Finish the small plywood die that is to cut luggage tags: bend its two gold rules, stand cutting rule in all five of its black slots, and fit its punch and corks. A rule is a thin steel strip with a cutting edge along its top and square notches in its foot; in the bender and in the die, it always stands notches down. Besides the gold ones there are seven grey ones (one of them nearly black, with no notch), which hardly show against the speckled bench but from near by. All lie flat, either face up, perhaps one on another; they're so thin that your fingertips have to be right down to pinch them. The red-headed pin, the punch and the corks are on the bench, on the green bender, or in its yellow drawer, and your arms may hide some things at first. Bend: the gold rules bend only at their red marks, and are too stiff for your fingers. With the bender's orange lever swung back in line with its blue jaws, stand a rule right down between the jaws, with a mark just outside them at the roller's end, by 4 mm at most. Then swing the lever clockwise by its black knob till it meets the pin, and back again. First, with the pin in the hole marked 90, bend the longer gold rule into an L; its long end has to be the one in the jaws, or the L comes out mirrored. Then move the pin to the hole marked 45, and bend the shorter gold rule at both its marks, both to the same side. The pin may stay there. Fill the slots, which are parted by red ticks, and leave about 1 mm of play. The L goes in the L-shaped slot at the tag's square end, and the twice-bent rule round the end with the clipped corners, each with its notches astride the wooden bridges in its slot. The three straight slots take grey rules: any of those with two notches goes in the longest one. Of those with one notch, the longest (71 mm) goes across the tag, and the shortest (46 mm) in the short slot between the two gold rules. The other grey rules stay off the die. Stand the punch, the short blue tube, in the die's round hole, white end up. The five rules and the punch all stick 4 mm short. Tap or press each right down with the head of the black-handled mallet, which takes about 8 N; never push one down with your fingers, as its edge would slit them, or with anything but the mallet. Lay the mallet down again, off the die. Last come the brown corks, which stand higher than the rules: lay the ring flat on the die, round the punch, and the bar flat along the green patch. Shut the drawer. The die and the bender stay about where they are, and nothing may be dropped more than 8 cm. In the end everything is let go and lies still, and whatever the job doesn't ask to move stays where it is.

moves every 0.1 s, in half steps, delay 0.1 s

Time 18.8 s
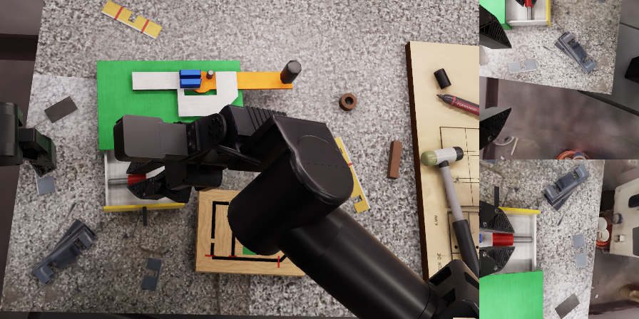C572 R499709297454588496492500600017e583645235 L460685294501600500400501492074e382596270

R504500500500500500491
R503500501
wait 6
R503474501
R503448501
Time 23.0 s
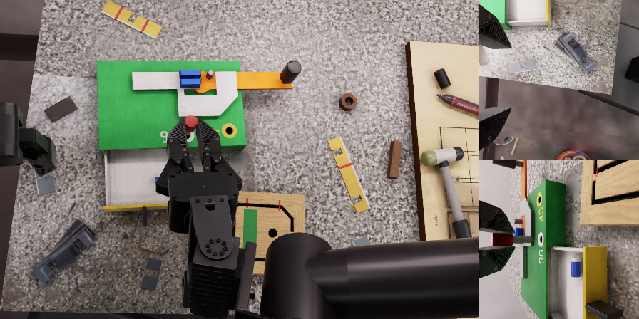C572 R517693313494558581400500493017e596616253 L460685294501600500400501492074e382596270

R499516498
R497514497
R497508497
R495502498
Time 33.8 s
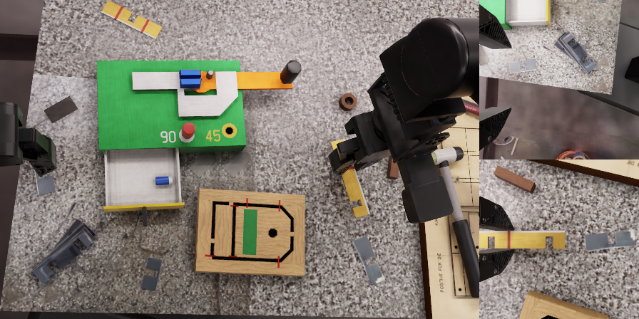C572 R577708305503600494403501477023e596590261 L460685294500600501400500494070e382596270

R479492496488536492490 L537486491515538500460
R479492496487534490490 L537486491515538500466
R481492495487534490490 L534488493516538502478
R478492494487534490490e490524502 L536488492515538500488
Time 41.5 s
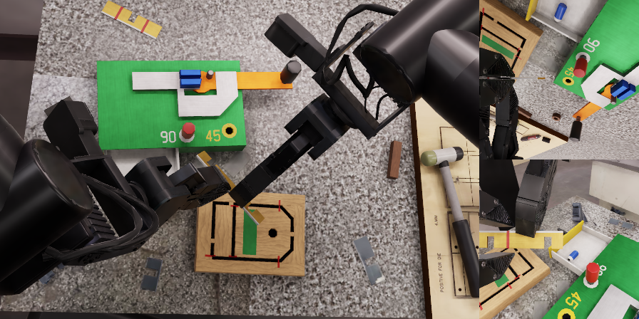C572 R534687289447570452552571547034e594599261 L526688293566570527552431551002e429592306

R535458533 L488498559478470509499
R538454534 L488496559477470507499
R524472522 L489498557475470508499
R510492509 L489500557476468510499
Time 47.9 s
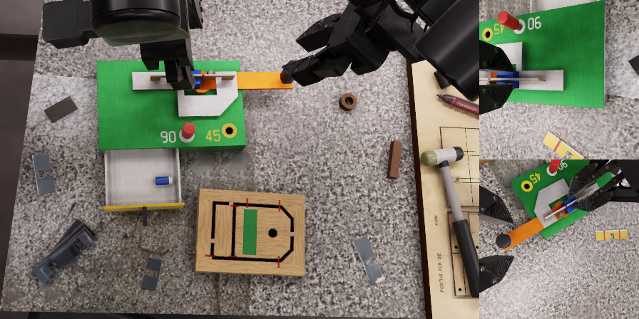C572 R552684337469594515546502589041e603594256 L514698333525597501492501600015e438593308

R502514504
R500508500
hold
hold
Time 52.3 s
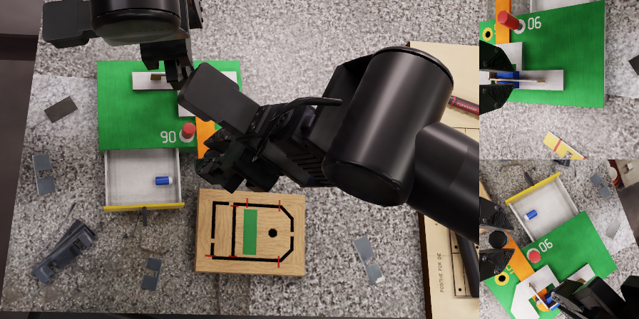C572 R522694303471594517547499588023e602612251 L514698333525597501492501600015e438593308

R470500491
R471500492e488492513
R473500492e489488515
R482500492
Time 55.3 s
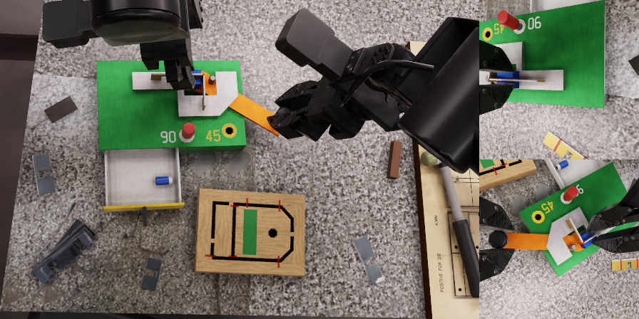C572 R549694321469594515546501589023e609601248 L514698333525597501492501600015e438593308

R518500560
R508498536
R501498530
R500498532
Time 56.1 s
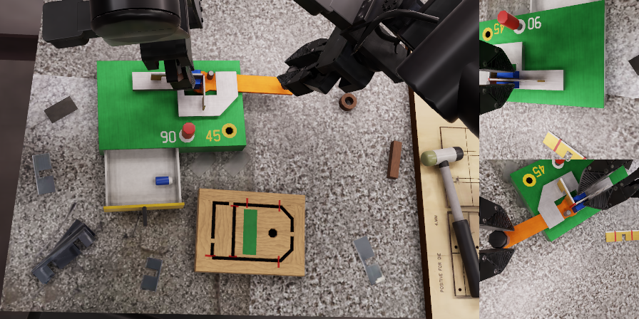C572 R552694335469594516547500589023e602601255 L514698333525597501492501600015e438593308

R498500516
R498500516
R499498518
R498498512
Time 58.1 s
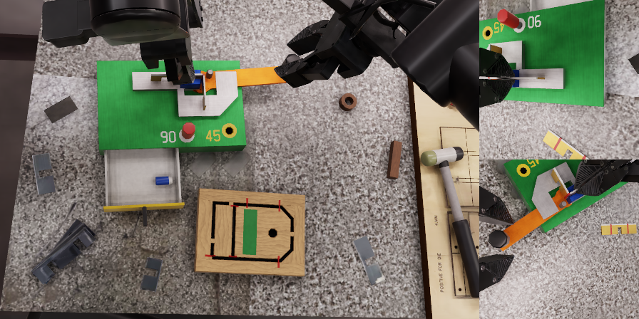C572 R552693339469594515546501589040e599601258 L514698334525597501492501600002e438593308

R500450506 L505462481500486500499
R500478506 L510472466502470499499
L513480458502464499499
L511486454500462500499
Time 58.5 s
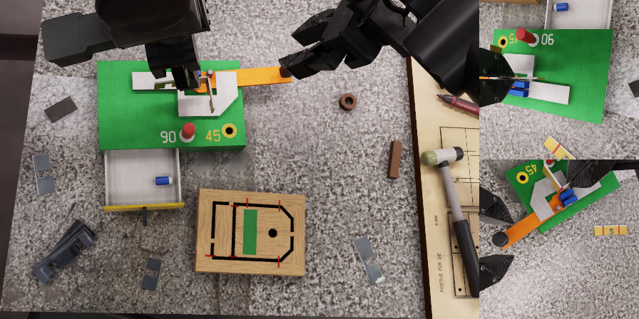C572 R551686340469594516546500589040e600597258 L516691328525597505478500597002e437592307

L513488453500462500499
L513490453500462500499
L511494454500462500499
L509498453500460500499
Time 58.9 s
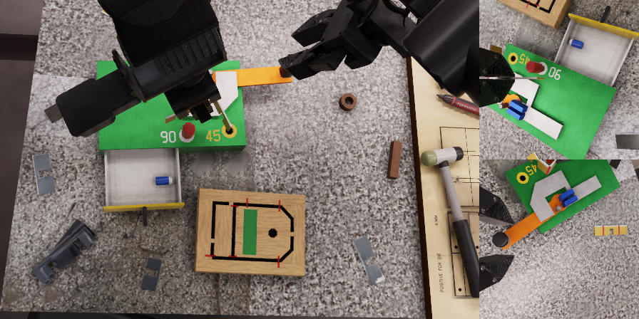C572 R551686340469594516546500589040e600597257 L519688318522597512451501587002e434597307

L507502449500460500499
L507504448500462500499
L508504445500464500499
L510504446498462501499e500552485
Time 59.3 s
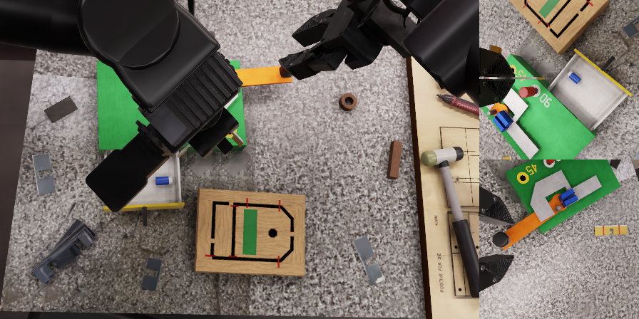C572 R551686340469594516546500589040e600597257 L521688309518597518427500568002e432603305

L511508443498462501499e507558484
L514512440497462499499
L514516440500462500499
L514520440500462500499
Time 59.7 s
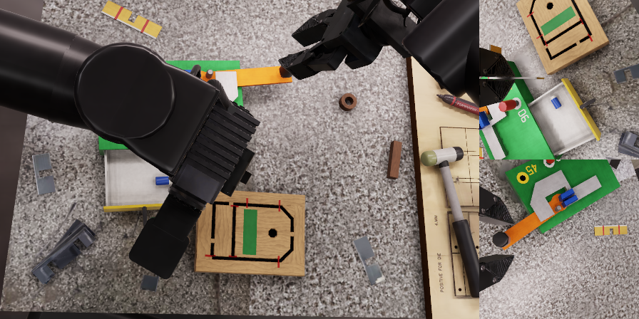C572 R551686340469594516546500589040e600597257 L523689300511597523410500544002e433613302

L515528437497464499499
L513534438497466499499
L508524458498480501499
L508522462498484501499e531512496
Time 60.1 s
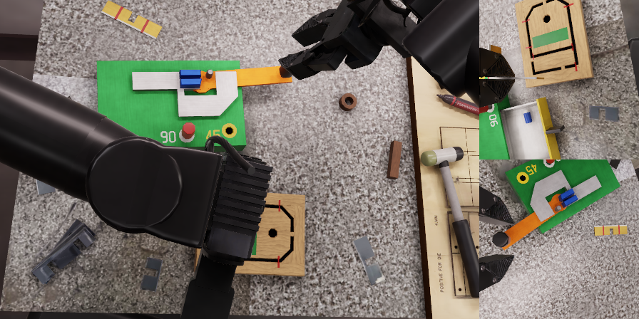C572 R551686340469594516546500589040e600597257 L525694290505597525402500519002e439624298

L507522475500480500499e534506499
L507520475503484501499
L507514484503488501499
L504518488500494500499
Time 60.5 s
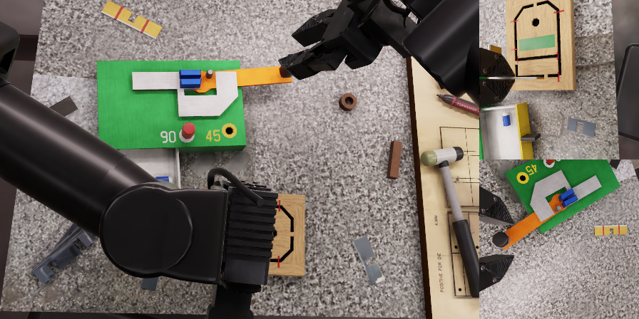C572 R551686340469594516546500589040e600597257 L526698284502597525400500507002e445626297

L501518497e513490505
L500516500e513482512
L502508506
L502510506503498501499
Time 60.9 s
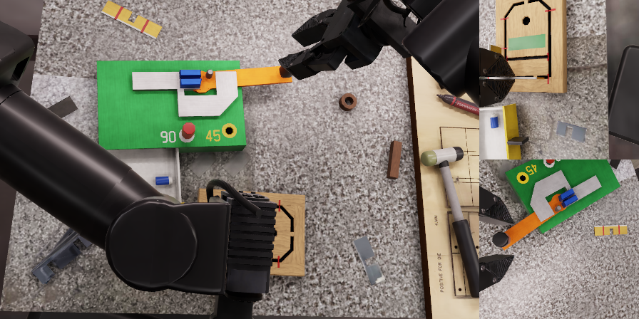C572 R551686340469594516546500589040e600597257 L526701282501597524400500505002e447626297

L502512504
L503512501e511490506
L503506501e509488507
L500498506
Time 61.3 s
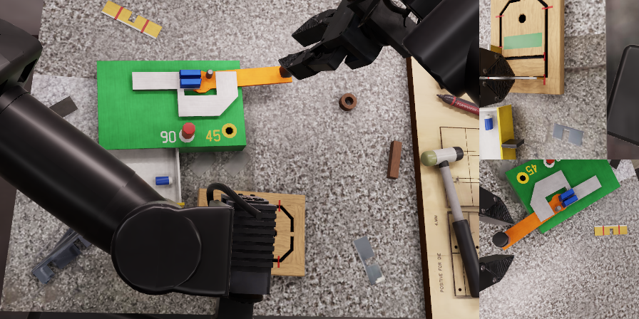C572 R551686340469594516546500589040e600597257 L526703282501597524400500504002e448626297

L502498506
L502500504
L502498504
L502498504
L502498504
L502498504
L502498504
L502500504
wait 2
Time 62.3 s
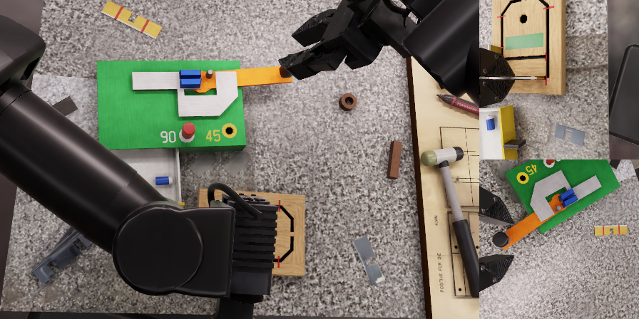C572 R551686340469594516546500589040e600597257 L527703283501597525400500504002e449625298

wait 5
L500502500
L501504502
L501504502
Le505488507
Le505488507
hold
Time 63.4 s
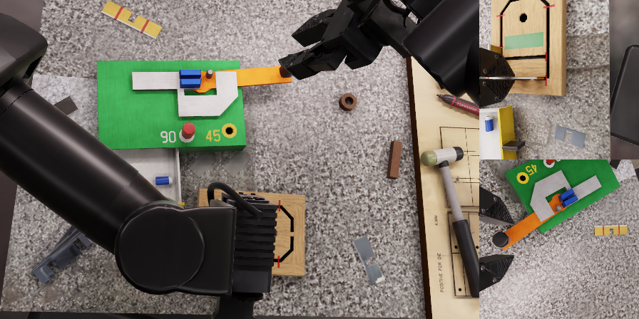C572 R551686340469594516546500589040e600597257 L527704283501597525400500504002e449624298

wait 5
L499502498
hold
L499504498
L499504498
L499506498e505490507
L500506500e507488506
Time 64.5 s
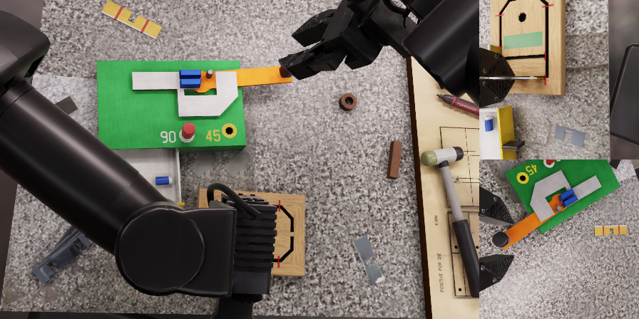C572 R551686340469594516546500589040e600597257 L527705283501597525400500504002e450623298

hold
hold
hold
hold
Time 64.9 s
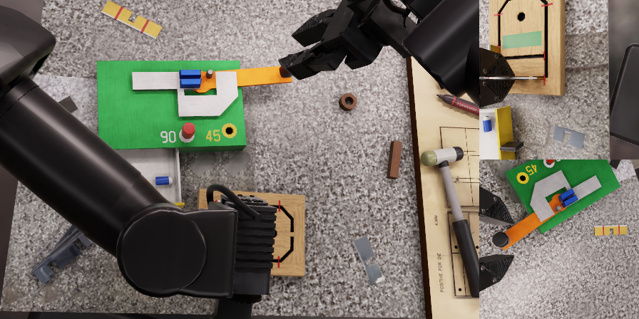C572 R551686340469594516546500589040e600597257 L527705283501597525400500504002e451622299

L500504500
L501508502
L501506502
hold
L500502500500500500514
L500502500500500500512
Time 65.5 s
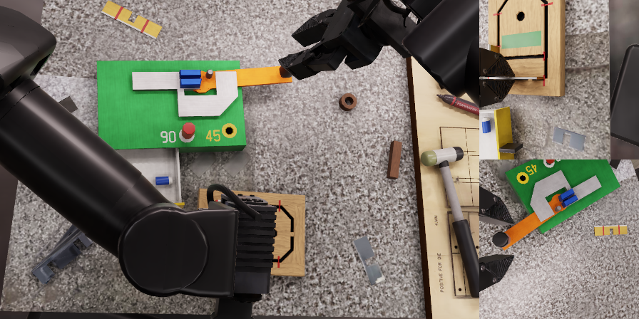C572 R551686340469594516546500589040e600597257 L527706283501597525400500504003e451622299

L500502500500500500509
hold
hold
hold
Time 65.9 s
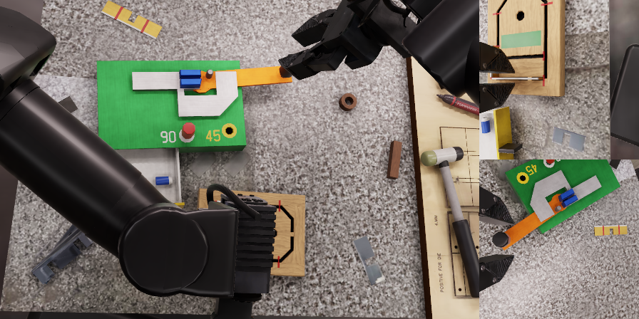C572 R551686340469594516546500589040e600597257 L527706283501597525400500504012e451622299

hold
L500480500
L500460500
L492456529502498499520
L482464557504494498520
L476470568506492500515e470454521
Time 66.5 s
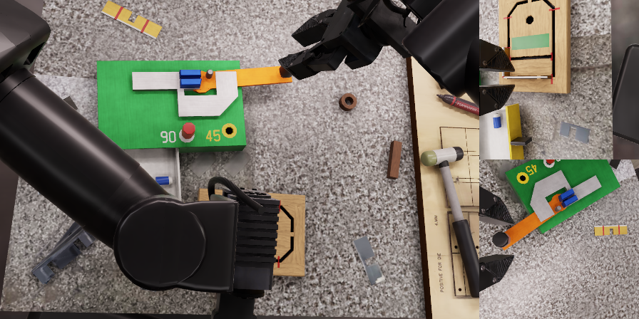C572 R551686340469594516546500589040e600597257 L526700286501597525400500503021e449619300

L478472567506492500506e473454520
L478472572506492500500
L474472573506492500500
L482480551504494500500
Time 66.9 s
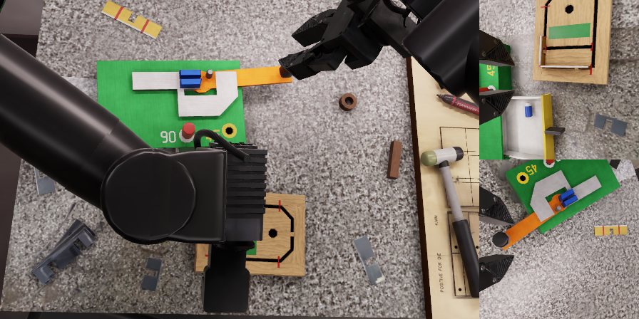C572 R551686340469594516546500589040e600597257 L522695298500596529400500499031e443612304

L485482547504494500500
L483482548504496500500
L482482551504494500500
L484486541504494500500
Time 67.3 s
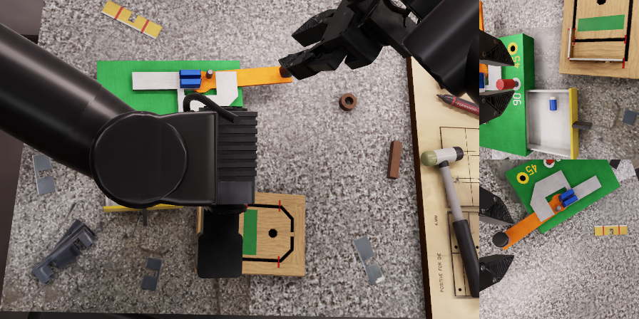C572 R551686340469594516546500589040e600597257 L518692308499595532400500496031e439608305

L490488532
L493490525e493480505
L494500518e499486503
L494508511
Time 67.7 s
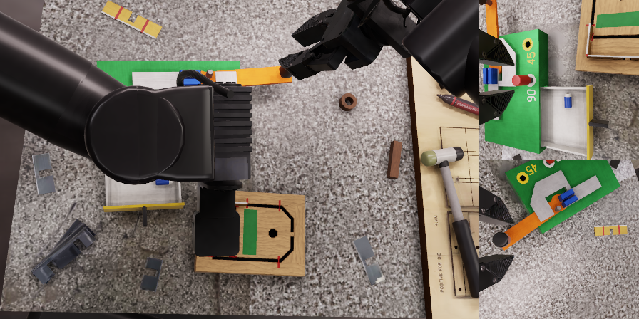C572 R551686340469594516546500589040e600597257 L517690313498594533400500494031e437606305

L493514505
L497514503
L497514503
L497512503500498500500
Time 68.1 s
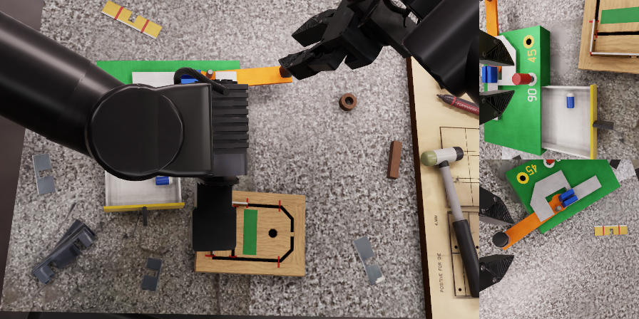C572 R551686340469594516546500589040e600597257 L516693314498594533400500493031e437606305

L499510503
L498506501
hold
hold
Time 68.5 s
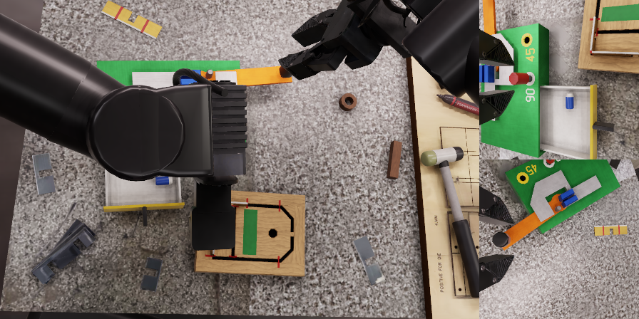C572 R551686340469594516546500589040e600597257 L516694315498594533400500493032e437607305

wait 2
L500508500
L500516500
L499518498
L499510498
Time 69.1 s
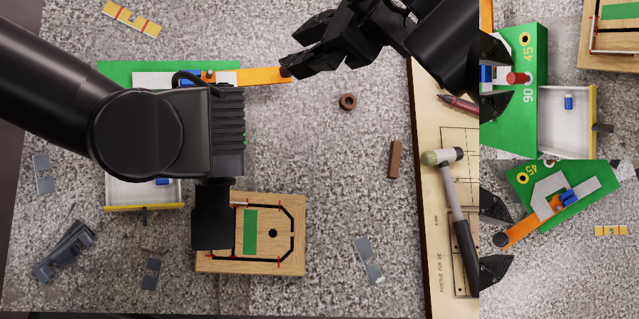C572 R551686340469594516546500589040e600597257 L516696315498594533400500493032e437607305

L500508500
L501510502
L500514500
L501514497
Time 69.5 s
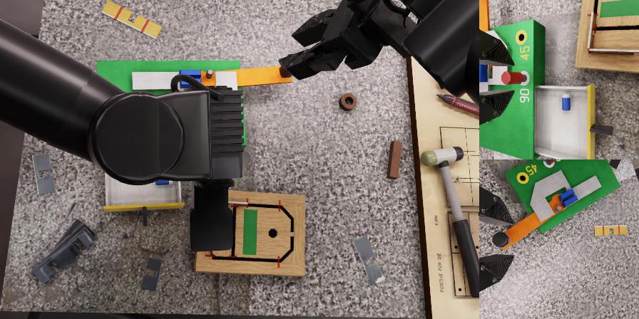C572 R551686340469594516546500589040e600597257 L516698315498594533400500493032e437608304

L501510497
L500504500500500500475
L501500502500500500475
L501500502500500500481
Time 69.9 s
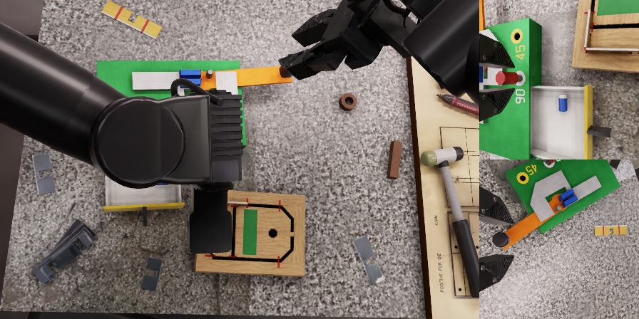C572 R551686340469594516546500589040e600597257 L516700314498594533400500493021e438609304

L501500502500500500491
L501500502500500500491
L501500502500500500491
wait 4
L501480502
L501458502
L528454506
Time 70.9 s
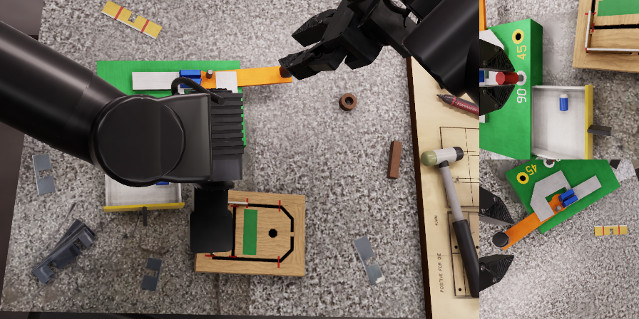C572 R551686340469594516546500589040e600597257 L516698314498594533400500493017e438608304

L552464511
L546476507
L542484507
L541492505
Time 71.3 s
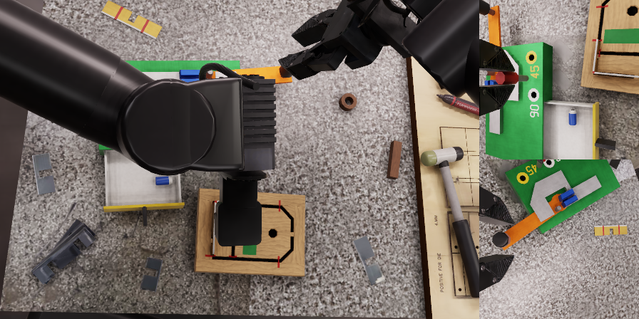C572 R551686340469594516546500589040e600597257 L523692316498594533400500493017e444606306

L542490507
L532492504
L525494503
L513502501
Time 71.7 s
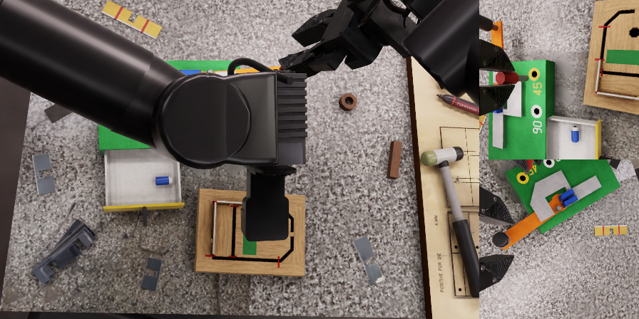C572 R551686340469594516546500589040e600597257 L530690317498594533400500493017e449606306

L504510498
L501514497
L501514497
L499512498
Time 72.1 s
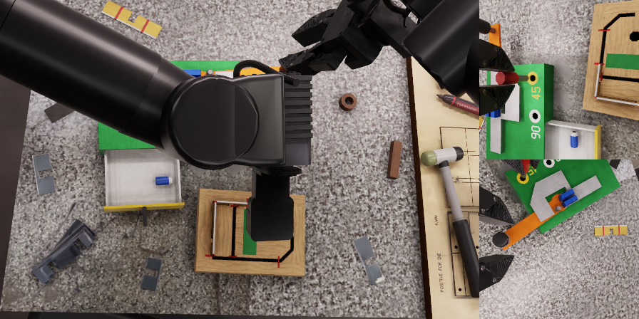C572 R551686340469594516546500589040e600597257 L531692317498594533400500493017e451607305

L499514498
L499510498
L499504498
hold
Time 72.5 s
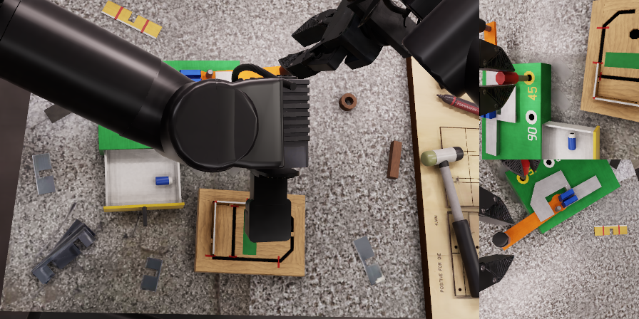C572 R551686340469594516546500589040e600597257 L531694317498594533400500493017e451608305

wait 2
L501502497
L501506497
L501506497
hold
L500502500
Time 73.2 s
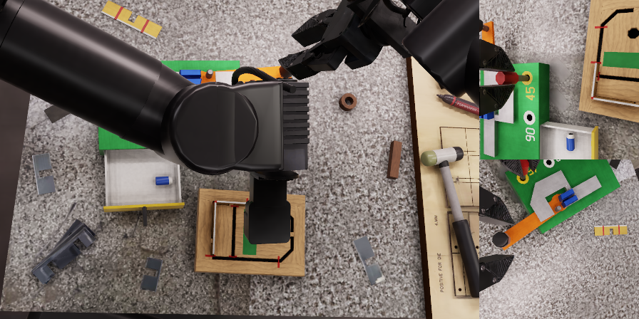C572 R551686340469594516546500589040e600597257 L531695317498594533400500493017e452608305

L500504500
L500504500
L500506500
hold
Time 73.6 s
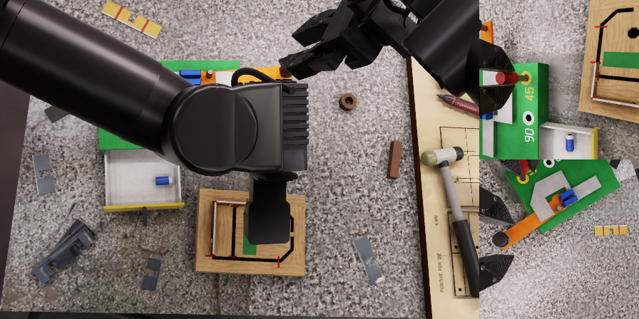C572 R551686340469594516546500589040e600597257 L531696317498594533400500493017e452609305

hold
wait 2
L500506500
L500512500
L500514500
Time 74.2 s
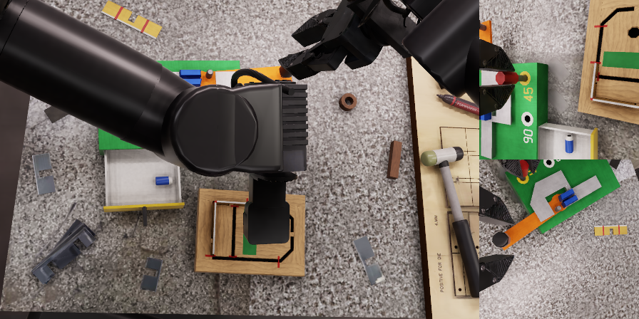C572 R551686340469594516546500589040e600597257 L531697317498594533400500493017e452609305

L500514500
L500508500
hold
L500500500500498500516
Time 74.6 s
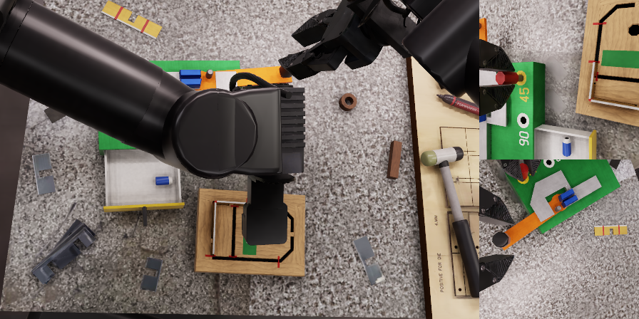C572 R551686340469594516546500589040e600597257 L531699317498594533400500493017e452610304

L500500500500498500516
L500500500500500500514
L500500500500500500506
hold
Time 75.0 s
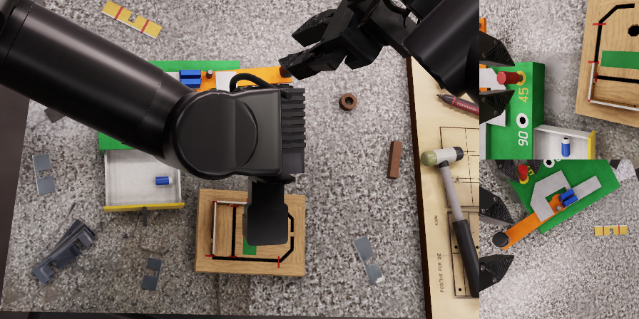C572 R551686340469594516546500589040e600597257 L531699317498594533400500492031e452610304

hold
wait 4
L501482502
L501464502
L489462520497488497500
